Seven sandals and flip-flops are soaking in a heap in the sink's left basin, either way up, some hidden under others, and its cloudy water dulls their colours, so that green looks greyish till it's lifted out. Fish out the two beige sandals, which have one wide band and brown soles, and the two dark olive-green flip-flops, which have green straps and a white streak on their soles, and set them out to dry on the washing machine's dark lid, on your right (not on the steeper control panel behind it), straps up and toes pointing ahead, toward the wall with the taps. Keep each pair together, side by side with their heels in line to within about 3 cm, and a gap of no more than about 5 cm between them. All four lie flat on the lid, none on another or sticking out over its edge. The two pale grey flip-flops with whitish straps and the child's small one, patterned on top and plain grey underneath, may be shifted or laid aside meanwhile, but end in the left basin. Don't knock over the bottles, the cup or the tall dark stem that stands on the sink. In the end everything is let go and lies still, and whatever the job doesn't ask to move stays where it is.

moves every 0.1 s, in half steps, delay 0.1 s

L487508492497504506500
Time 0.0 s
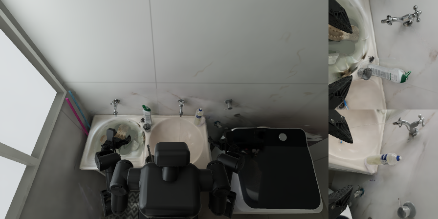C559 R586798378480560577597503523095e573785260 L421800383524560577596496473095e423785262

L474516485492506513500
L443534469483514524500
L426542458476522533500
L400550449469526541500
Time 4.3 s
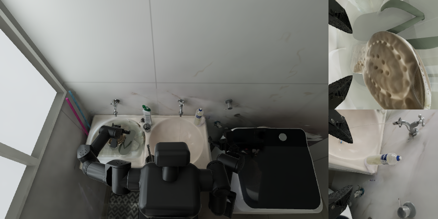C559 R586798378480560577597503523095e573785260 L401860414501590543403490523095e387755318

L492502503
L496498503
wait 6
L497512506
L496522513501500504500
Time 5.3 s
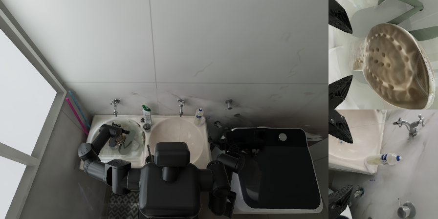C559 R586798378480560577597503523095e573785260 L400861414500590543404489524095e390756320

L497540523
L498550529503502504500
L496552527
L497548521
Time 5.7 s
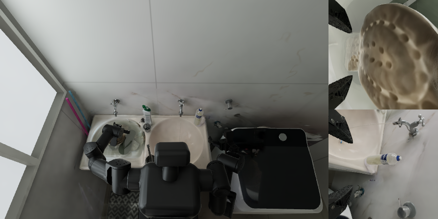C559 R586798378480560577597503523095e573785260 L399870419498590544404486525095e396759325

L498534514
L497520508
L499508504500502502460
L500504502500502502460
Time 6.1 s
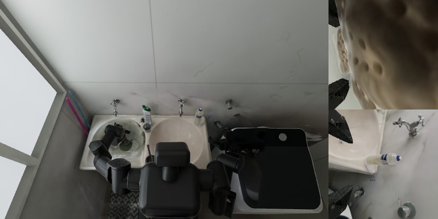C559 R586798378480560577597503523095e573785260 L399875422498590544404486525092e401762328

L500502500500500500460
L500502498500500500460
L499502496500500500460
L501502496500500500460
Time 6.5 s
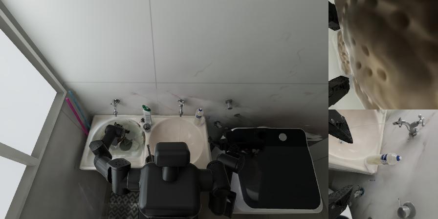C559 R586798378480560577597503523095e573785260 L399875422498590544404485525081e401762329

L502504498500500500460
L501496496
L501486494
L500462486
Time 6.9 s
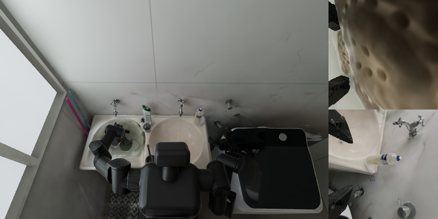C559 R586798378480560577597503523095e573785260 L399874421498590544404485525081e399760327

L500444482
L500416474
L503400465
L501394462
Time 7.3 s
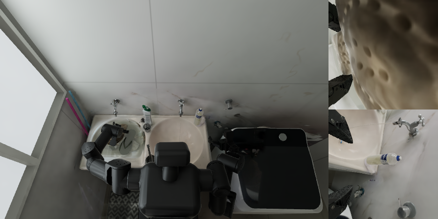C559 R586798378480560577597503523095e573785260 L398859415497590543404486524081e389754320

L501396464
L502422473
L502444484
L503474492
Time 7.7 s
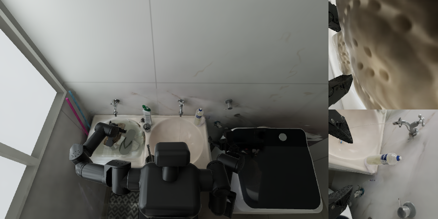C559 R586798378480560577597503523095e573785260 L398844409498590543404486524081e381746313

L500488500
L502496502
L502496502
L502496502
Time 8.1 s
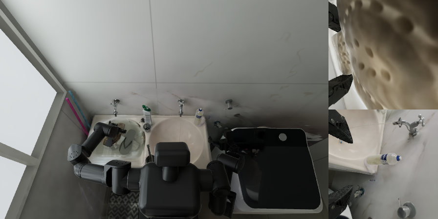C559 R586798378480560577597503523095e573785260 L398843408498590544404486525081e379744312

hold
hold
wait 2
R487490510503494494487 L519490493497500492490
R476480517508490487487 L536482485496498482490
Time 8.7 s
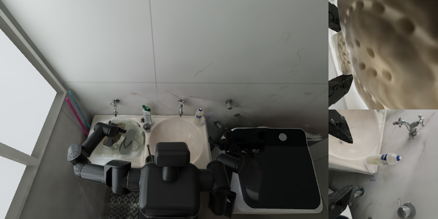C559 R586798378480560577597501524093e573785260 L400842408499590543404488525081e379744312

R446458536517478476489 L571460472492496469490
R423446545524470467495 L596444461488494457490
R400434550529464460500e560480494 L610426461485496452490
R389434547533462459500e571476500 L607420459485496452490
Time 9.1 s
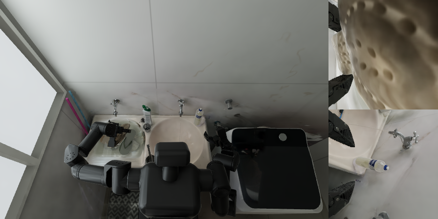C559 R573787387479552583589475538082e579783260 L419832400525590535404518521080e377740310

R378432539537462463500 L610414463486496454490
R377438533540464466500 L608414463484496454490
R372448525541468476500 L609410473484498454490
R374460523544470484500 L608406479484498454490
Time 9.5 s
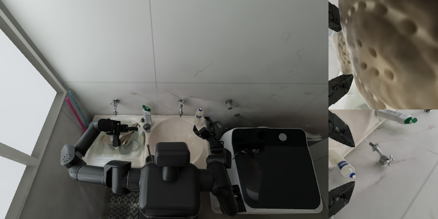C559 R549772395468531590569442544082e587780260 L442814392554580526416552514080e376738309

R385480516539476503500 L610404495484496454490
R398498510533480518500 L610404505483494452490
R423508500523484537500 L613408517483494452490
R442512492513486549500 L614412525482494454490
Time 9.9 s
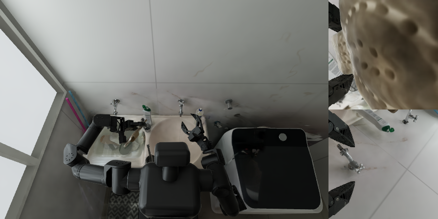C559 R527767397452502588569439539082e585781259 L465794391578560519438579503080e380743314

R464506485504486556500 L617414532482494454490
R469494478500484561500 L620416536482494454490
R472480470496480561500 L620418538482492454490
R469472464494476559500e502500502 L620418538480492454490
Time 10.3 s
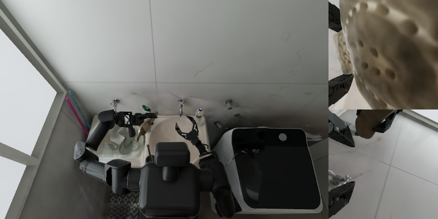C559 R520764393446478581583472548082e580782258 L489776398593534517468594488080e389752321

R464460454494472557500e515496504 L618416536478492455490
R457458447495468553500 L616412537475492453490
R456456443494466547500 L608412536473492453490
R458458445492464544500 L602414535471492453490
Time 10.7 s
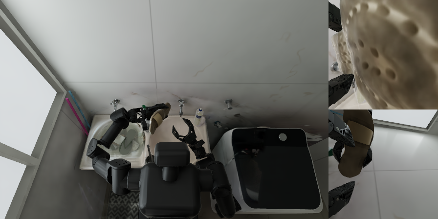C559 R513755383442459570575506566082e580782258 L512758407598505520501596471080e401762328

R470466456494472531500e513498504 L574436524479494465490
R480476468497482521500e515498506 L550454513485496476490
R488488484499492510500 L523476507492498487490
R493494495 L510490499
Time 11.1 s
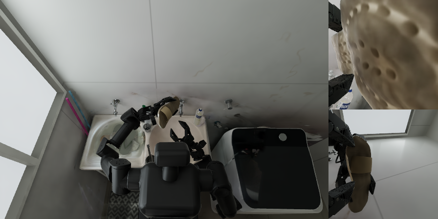C559 R508750376440451563563520575082e581782258 L523748410597490524519590460080e410767330

hold
hold
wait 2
R499492508495500497500
R498482516491500493500
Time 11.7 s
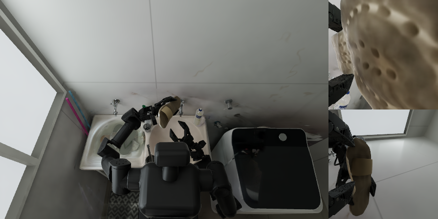C559 R508750377440453564563521575082e582782259 L523748410597489524520589460080e411767330

R488462532491500491500
R480452543488500489500
R473450542495498495500
R468454535
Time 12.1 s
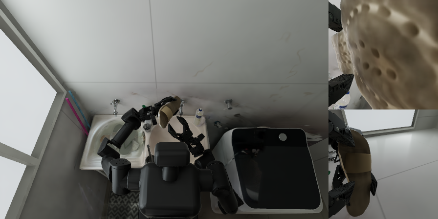C559 R504744384437461567564523573082e584783264 L523748410597489524520589460080e411767330

R474474528
R484484518
R493494509500500498460
R496498503500500498460
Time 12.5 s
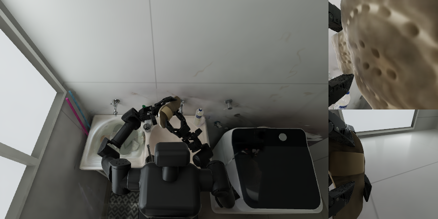C559 R501740389437461567564523574077e582785271 L523748410597489524520589460080e411767330

R500498498500500500460
R500498500500500500460
R502500500500502500460
R502500500500502500460 L501500496
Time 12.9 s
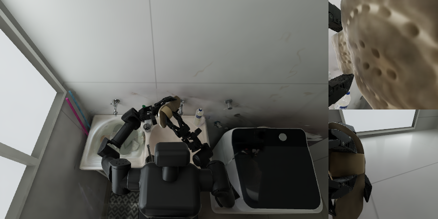C559 R500740388437461567564523574045e582785271 L523748411596489524520589460080e411767330

R502498500500500500460
R502498502500500500460
hold
hold
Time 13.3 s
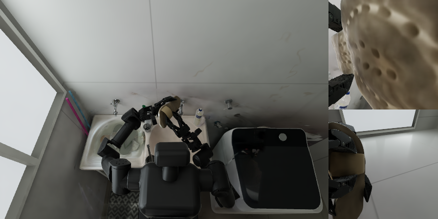C559 R500740388437461567564523574045e582785271 L523748411596489524520589460080e411767330

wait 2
L502500498500500500515
L502500498500500500515
L502500498500500500513
L498504502500500500507
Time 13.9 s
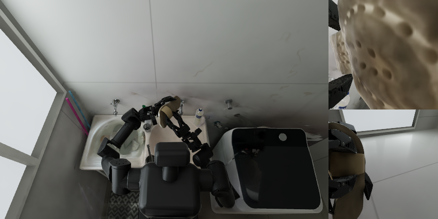C559 R501740389437461567564523573045e582785271 L523747410597489523520589460092e410768330

R495502497 L499502504
R497502496 L499502506
R498500498 L499500504
hold
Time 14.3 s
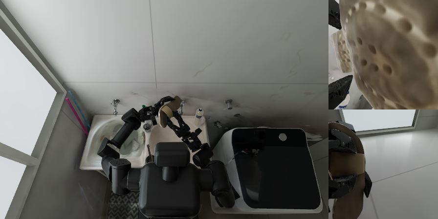C559 R501740389437461567564523573045e583785271 L523748410597489524520589460094e410768330

L496498501
L492498499
R519508504498504500490 L467502492
R541516507494510503490 L444506487
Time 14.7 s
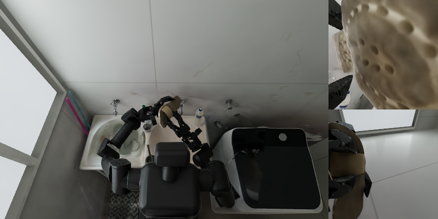C559 R501740389437461568565523573045e583785269 L521748409597489523520589460094e408767328

R584534513491520505490 L417528481490496501500
R613548517487528506490 L402542475480492501500
R632564518482532502490 L397574470464484501500
R637570516482532500490 L398594465452480501500
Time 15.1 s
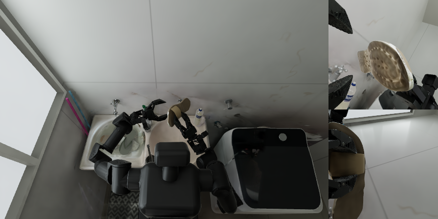C559 R522748392451465580575531559045e585781261 L502755406595492531523583450094e396764317

R641572511482534498490 L403610455444478504500
R640576507481534496490 L403612455442476506500
R639574499481534496490 L409614454441474508500
R641572497481534494490e491476449 L409618456439470510500
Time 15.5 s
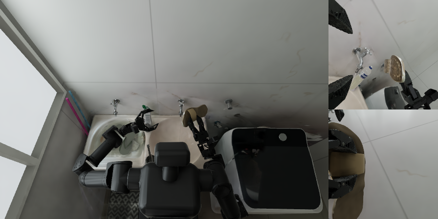C559 R549761394471476593586535536045e586776250 L482776399587510548534558426094e381754300

R642568491481534494490 L412620461443468512500
R644568489479534495490 L415624467447466513500
R643566483479534495490 L412622474452464515500
R643562481481534494490 L408618478456464516500
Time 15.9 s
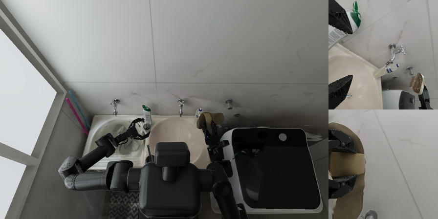C559 R577774392493489599593535510045e585772242 L464800395571537560551531420094e373739293

R644558476481534494490 L405612481460462516500
R644556472481534494490 L403606481464460515500
R645550468483536496490 L398604478466458517500
R645550466483536496490 L398600478468458516500
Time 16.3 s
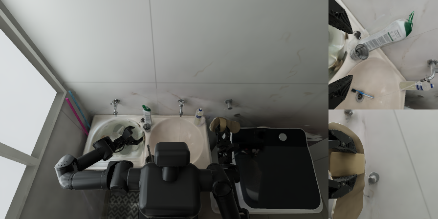C559 R606785387517502598593532483045e585769239 L442823391547561564571517432094e371733292

R644546462483534496490 L399598471470456516500
R646542460483534496490 L397596468470454516500
R645538456483536496490 L406594458468454516493
R643534456484536498490 L411584458470454516493
